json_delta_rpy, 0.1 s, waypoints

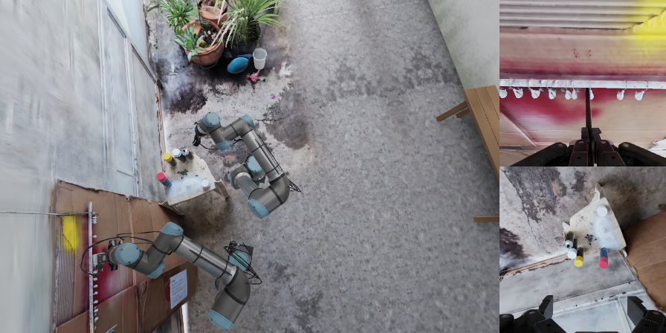R 379 -363 866, 46 4 -89, -2 100 3, 87. L 584 328 1045, 60 22 -77, 34 -94 0, 7. Camera -24 74 2235, 4 -22 -97, -98 -18 0

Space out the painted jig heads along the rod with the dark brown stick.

{"left": {"position": {"x": 7.8, "y": -22.0, "z": 0.0}, "rotation": {"roll": 0.0, "pitch": 0.4, "yaw": 0.3}, "grip": 0.00}}
